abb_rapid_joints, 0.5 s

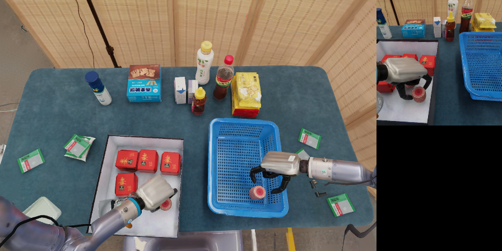R joints 11 -81 79 -59 -46 -74 -65, 283 -291 122, -64 45 -62, 64 76 -11, 52, tips -20 86 121, -36 130 136, -34 80 85, -48 80 71, -62 79 58. L joints -75 -87 14 -107 53 56 32, 282 37 42, -21 -12 -97, 55 -83 -2, 39, tips -7 89 121, 8 124 142, 19 78 94, 34 77 79, 51 79 68. Camera 199 -22 831, 41 -7 -91, -12 -99 2
T_ROB_R: MoveAbsJ [11.4,-81.3,79.3,-58.8,-45.5,-74.5,-65.0], vmax, fine, tool0;
T_ROB_R: g_MoveTo 52.1;
T_ROB_R: Set_thumb [-20.2,85.8,120.5];
T_ROB_R: Set_index [-35.8,130.2,135.7];
T_ROB_R: Set_middle [-34.5,80.2,85.3];
T_ROB_R: Set_ring [-48.3,80.1,71.0];
T_ROB_R: Set_little [-61.5,79.2,57.6];
T_ROB_L: MoveAbsJ [-74.8,-86.6,14.0,-107.5,53.0,55.9,32.3], vmax, fine, tool0;
T_ROB_L: g_MoveTo 39.4;
T_ROB_L: Set_thumb [-6.8,88.8,121.0];
T_ROB_L: Set_index [8.5,124.5,141.6];
T_ROB_L: Set_middle [19.2,78.1,94.4];
T_ROB_L: Set_ring [34.2,77.2,78.9];
T_ROB_L: Set_little [50.9,78.9,68.4];

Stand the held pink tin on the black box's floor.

T_ROB_R: MoveAbsJ [12.5,-83.1,78.8,-54.3,-45.6,-76.7,-68.5], vmax, fine, tool0;
T_ROB_R: g_MoveTo 58.6;
T_ROB_R: Set_thumb [-20.2,85.9,120.4];
T_ROB_R: Set_index [-35.8,129.9,135.7];
T_ROB_L: MoveAbsJ [-73.6,-89.2,14.3,-104.0,54.4,55.5,31.5], vmax, fine, tool0;
T_ROB_L: g_MoveTo 0.0;
T_ROB_L: Set_thumb [-6.8,88.8,121.1];
T_ROB_L: Set_index [8.5,124.4,141.6];
